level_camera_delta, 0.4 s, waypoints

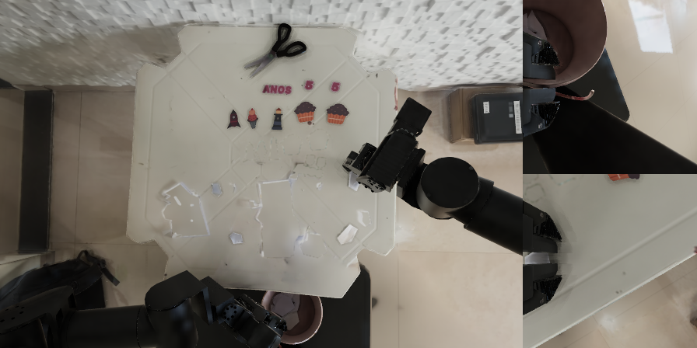R 174 880 68, 0 100 1, 83 1 -55, 13. L -17 931 -312, 47 72 -51, -56 -20 -80, 10. Camera 895, -5 100 7, 100 5 0

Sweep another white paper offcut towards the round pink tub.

R484501473499503500499 L500500500500500500490
